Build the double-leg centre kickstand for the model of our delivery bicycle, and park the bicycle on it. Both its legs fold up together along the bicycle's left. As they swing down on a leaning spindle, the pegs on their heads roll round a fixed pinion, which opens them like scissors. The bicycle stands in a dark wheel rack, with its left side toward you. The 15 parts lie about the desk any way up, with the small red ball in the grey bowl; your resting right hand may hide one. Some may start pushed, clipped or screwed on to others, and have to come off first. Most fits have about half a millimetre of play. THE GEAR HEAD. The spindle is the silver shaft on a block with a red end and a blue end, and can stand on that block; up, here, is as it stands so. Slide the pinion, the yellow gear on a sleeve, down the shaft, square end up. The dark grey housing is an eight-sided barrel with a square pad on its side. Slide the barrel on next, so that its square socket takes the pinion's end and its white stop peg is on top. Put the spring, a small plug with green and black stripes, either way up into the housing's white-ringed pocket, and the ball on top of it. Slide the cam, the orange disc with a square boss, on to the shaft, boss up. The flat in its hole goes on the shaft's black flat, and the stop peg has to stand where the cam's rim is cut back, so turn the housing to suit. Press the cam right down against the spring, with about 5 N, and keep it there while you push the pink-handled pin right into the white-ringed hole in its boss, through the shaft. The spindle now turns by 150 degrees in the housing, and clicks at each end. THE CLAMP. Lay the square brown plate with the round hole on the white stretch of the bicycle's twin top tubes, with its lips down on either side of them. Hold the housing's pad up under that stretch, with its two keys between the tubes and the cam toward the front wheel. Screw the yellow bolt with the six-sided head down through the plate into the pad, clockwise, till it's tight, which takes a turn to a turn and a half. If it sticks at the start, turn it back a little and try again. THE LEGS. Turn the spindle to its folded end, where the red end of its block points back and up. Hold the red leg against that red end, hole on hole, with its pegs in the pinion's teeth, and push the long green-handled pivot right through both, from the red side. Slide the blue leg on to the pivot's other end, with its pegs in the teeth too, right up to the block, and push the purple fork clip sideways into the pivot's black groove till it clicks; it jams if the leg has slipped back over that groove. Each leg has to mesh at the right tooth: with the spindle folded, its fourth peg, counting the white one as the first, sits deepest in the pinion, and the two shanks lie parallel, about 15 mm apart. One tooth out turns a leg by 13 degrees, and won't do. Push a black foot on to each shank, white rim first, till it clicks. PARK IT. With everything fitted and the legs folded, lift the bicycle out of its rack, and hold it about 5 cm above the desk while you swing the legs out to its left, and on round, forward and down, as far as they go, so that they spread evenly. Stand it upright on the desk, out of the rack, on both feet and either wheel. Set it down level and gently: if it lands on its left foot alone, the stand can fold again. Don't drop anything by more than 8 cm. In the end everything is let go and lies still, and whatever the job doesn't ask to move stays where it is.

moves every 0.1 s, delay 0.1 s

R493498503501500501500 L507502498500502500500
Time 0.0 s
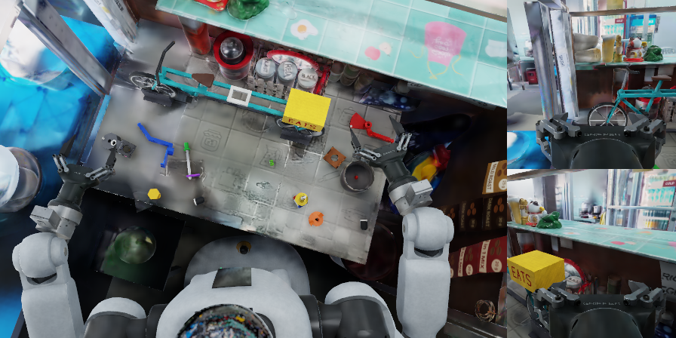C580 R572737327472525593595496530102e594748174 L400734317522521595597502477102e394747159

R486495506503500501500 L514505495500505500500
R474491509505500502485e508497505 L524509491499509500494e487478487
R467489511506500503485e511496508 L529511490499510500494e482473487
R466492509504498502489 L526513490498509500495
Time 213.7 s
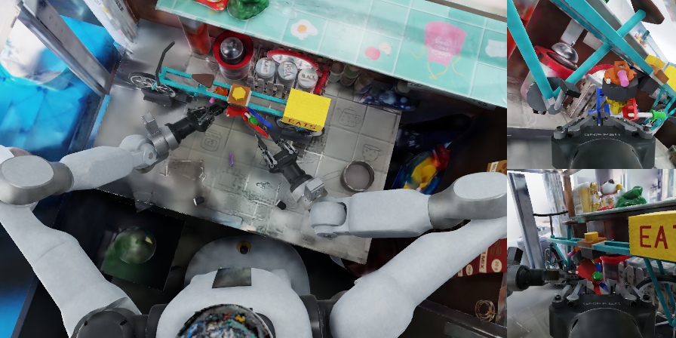C580 R504761327446518582584510554032e616692268 L480776355583509556550444434004e379693275

Re509514486 L500496499e502493502
R502501501 L503498496
L504499495
L503499496
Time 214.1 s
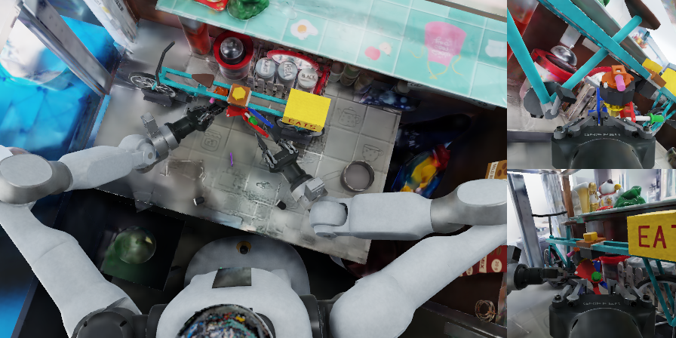C580 R505761327446518582584510553032e618694265 L481774355582509556551444434004e379691275

Re507513488 L502499496
Re508514486 L502499497
L501499498
hold
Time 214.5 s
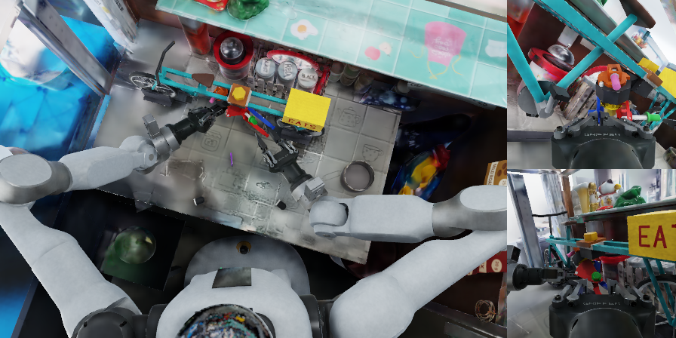C580 R505761327446518582584511553032e619696262 L481774354583509556550444434004e379691275

hold
hold
hold
hold
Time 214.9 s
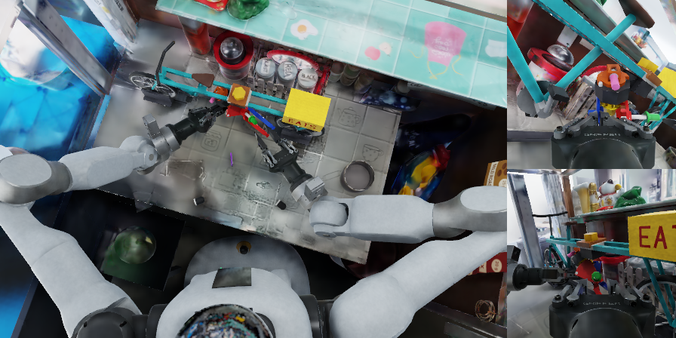C580 R505761327446518582584510553032e620697262 L482774353583509556550444434004e379691275

hold
hold
hold
R496501505
R493502510
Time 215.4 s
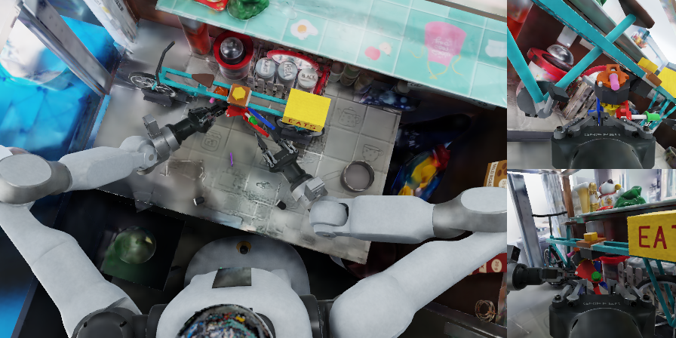C580 R505761328446518582584510553032e619697262 L481774353583509556550444434004e379691275

R490502514500500499494
R489503515500501499494e494511508
R491501512e497512502
R495502507
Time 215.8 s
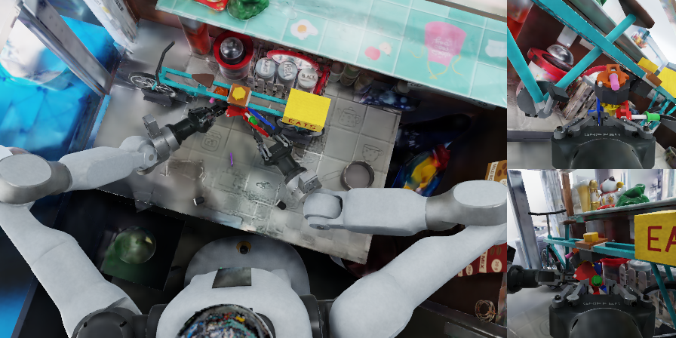C580 R501762333446518582584509553027e617699265 L481774353583509556550444434004e379691275

R498501503499500500473
R498501500499499500473
R499499500500500501483
R500499500500500501489
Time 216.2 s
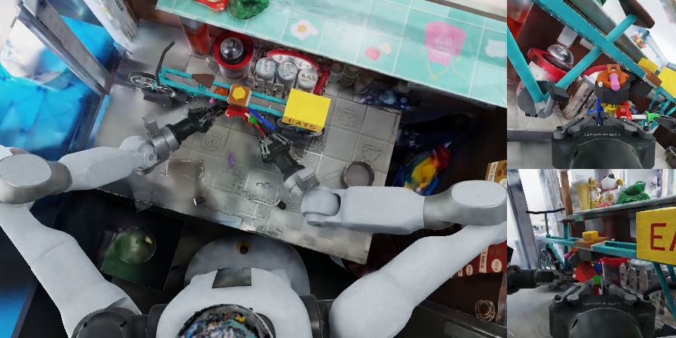C580 R500762334446519582584510553012e617701266 L481774353583509556550444434004e379691275

R500499500500500500489
R499499500500500500489
R499499501
R498500502
R498501503
R497502503499500501490e500508498
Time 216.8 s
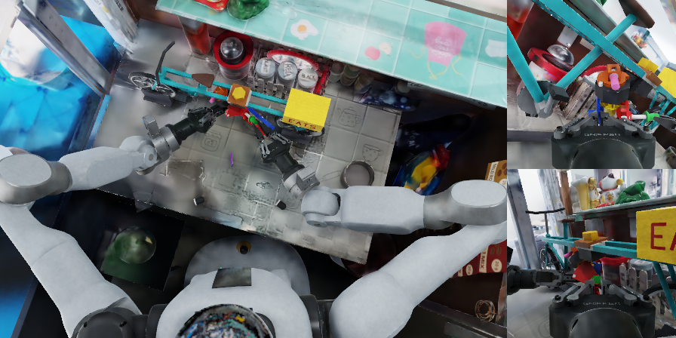C580 R500762334446519582584510553012e617701266 L481774353583509556551444434004e379690275

R497502504e500509498
R497501504
R497502504500501500490
R496502504
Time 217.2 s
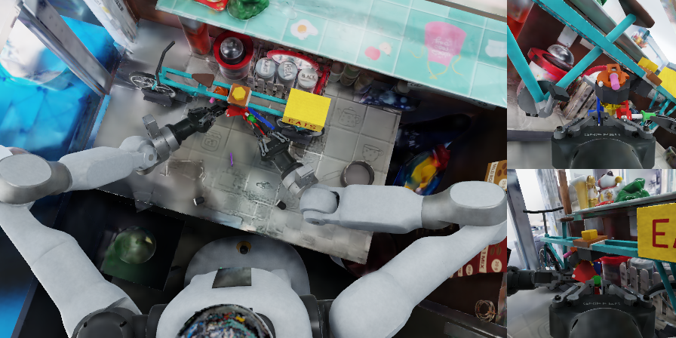C580 R499763336447519582585511552012e616703266 L481774353583509556551444434004e379690275

R496503505
R496504505e498508500
R497502504e500508497
R497502504
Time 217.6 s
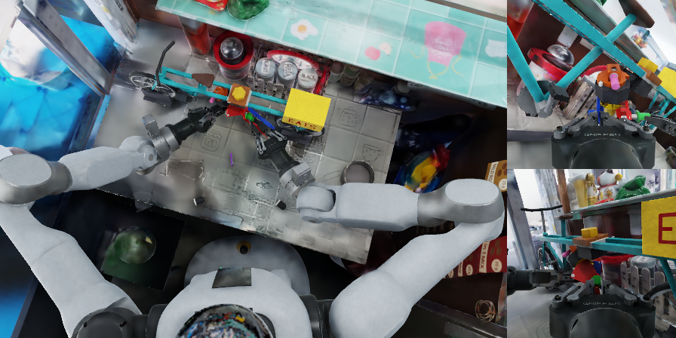C580 R498765337447519583585511551012e615705267 L481774353583509556551444434004e379690275

R497503505
R497503504
R498502503
R498502503
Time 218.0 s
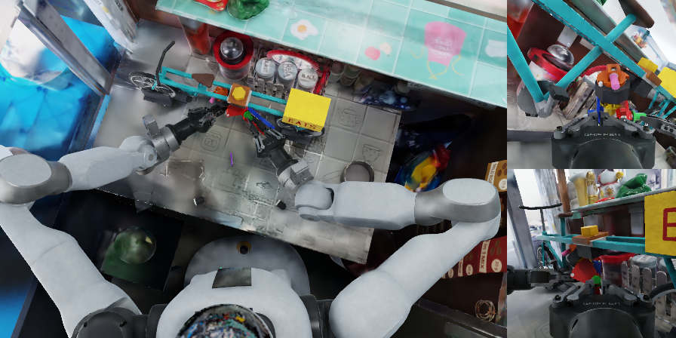C580 R497766338447519583585511552012e614706267 L481774353583509556551444434004e379690275

R498501503
R499501502e501504497
Re502504496
hold
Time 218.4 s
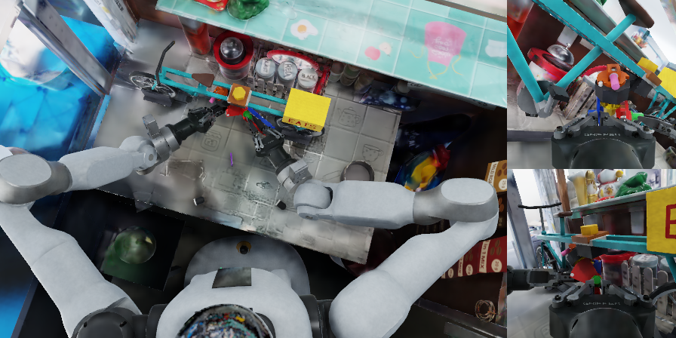C580 R497766339447519583585511551012e614707268 L481774353583509556551444434004e379690275

hold
hold
L500500500500501500514
L500500500500501500507
L500500500500500500505
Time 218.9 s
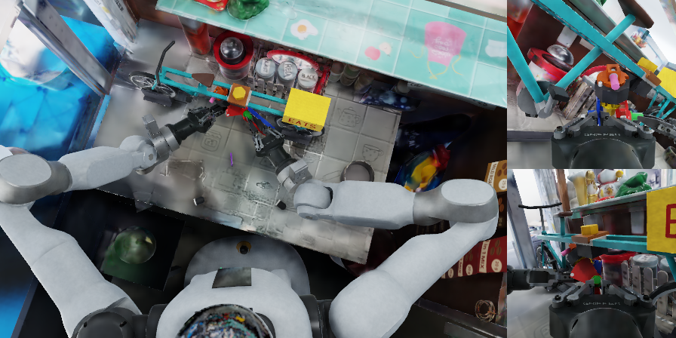C580 R497766339447519583585511552012e614708267 L481774353583509555550444434008e379690275

hold
hold
hold
L496501497
L492500495
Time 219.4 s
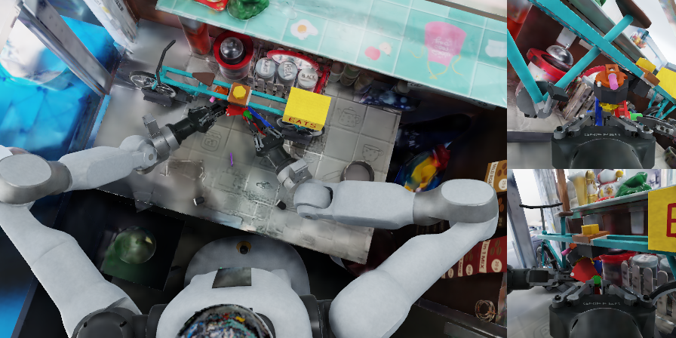C580 R497766339447519583585511552012e614708267 L481774353583509555550444434011e378690275

L484499490
L480497487
L483501484498497503500
L489504484496495506500
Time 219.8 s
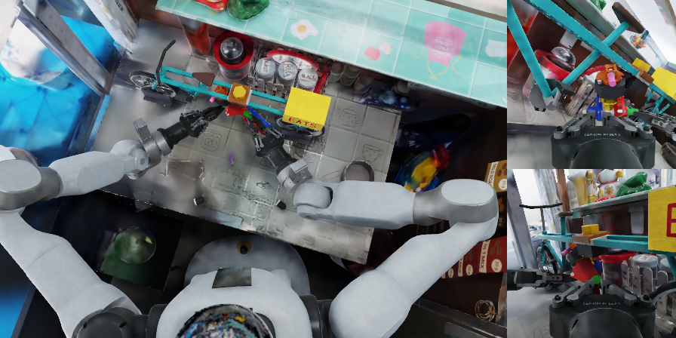C580 R497766339447519583585511552012e614708267 L475774349582510556552445435011e375688271

L500508481493493508505
L505512481492491511505e493485492
L511512478491491512508e495488494
L510510480491489511506
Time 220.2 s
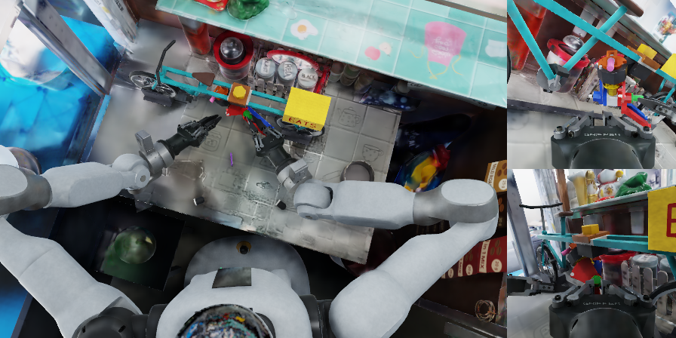C580 R497766339447519583585511552012e614708267 L472779344572527564567448447016e373681269

L513507477490490511505
L513507473489491512500
L512504471490492512500e507491505
L511504468490492512500e507497505
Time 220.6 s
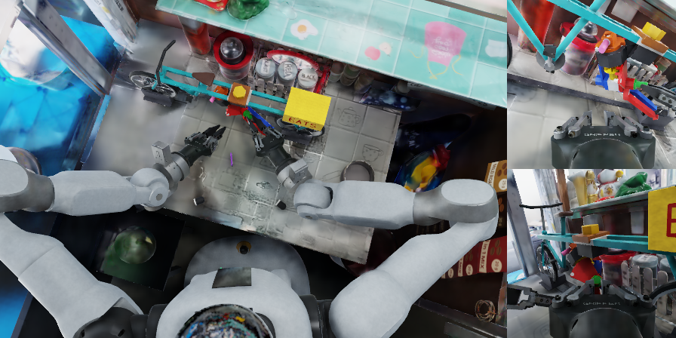C580 R497766339447519583585511552012e614708267 L474783336553548569583456466021e377674272

L511502469490491512500
L513502469490492512500
L513500471490492512500e526498520
L510502472490492512500e527504520
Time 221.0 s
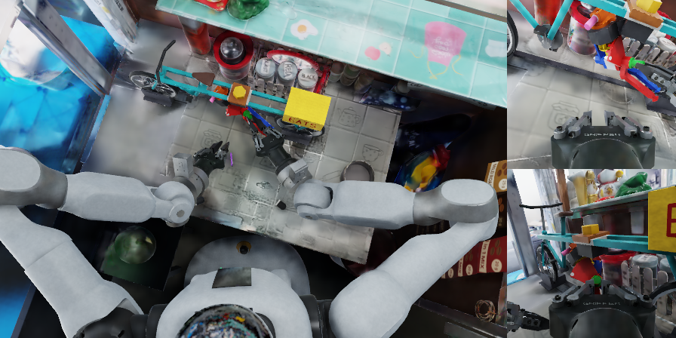C580 R497766339447519583585511552012e614708267 L476785325532567567594470485021e384672277

L511502472490492511500
L510502476492493510500
L509501483494495507500
L505502487495496506500e516511510
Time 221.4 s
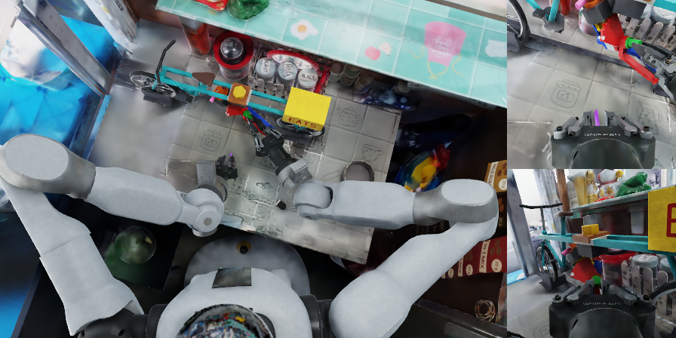C580 R497766339447519583585511552012e614708267 L479786314513579560599484500021e396672285

L504501490496496506500e512514508
L505502490496497505500
L504502491497497503500
L503502492497497503500
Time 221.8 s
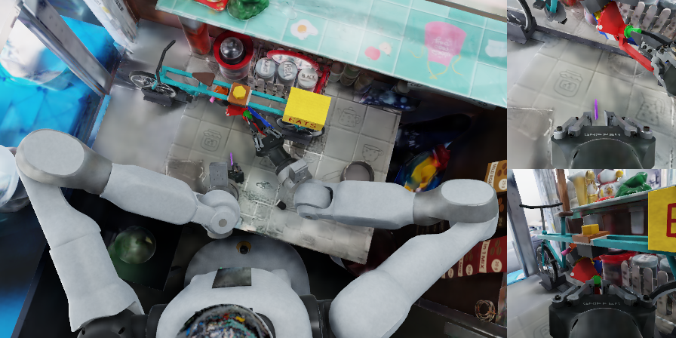C580 R497766339447519583585511552012e614708267 L480786310503583556600492506021e402675289

L502501495498499502500
L503500496498499502500
L501501494498497504500e509508504
L503501494498498503500e510509505
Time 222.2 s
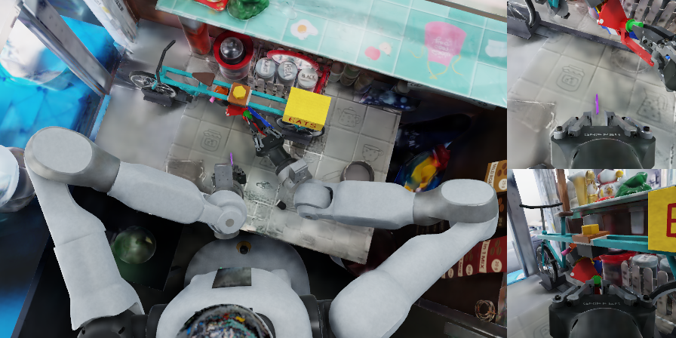C580 R497766339447519583585511552012e614708267 L480786308498585553599496509021e406676290

L503502496
hold
hold
hold
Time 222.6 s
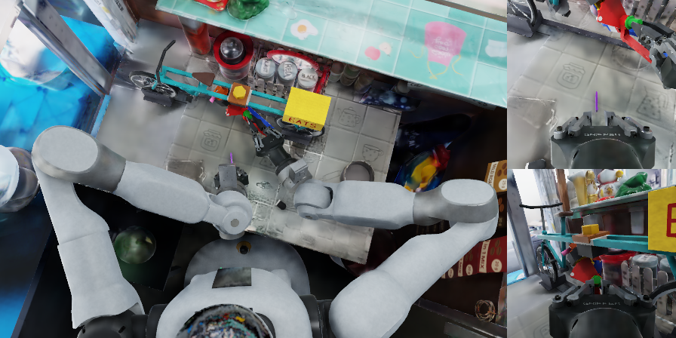C580 R497766339447519583585511552012e614708267 L480787306496585552599498511021e408678291

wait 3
L499507504
L499513508500499500500
L498511507
L499509506500499500494
L499509506500499500495
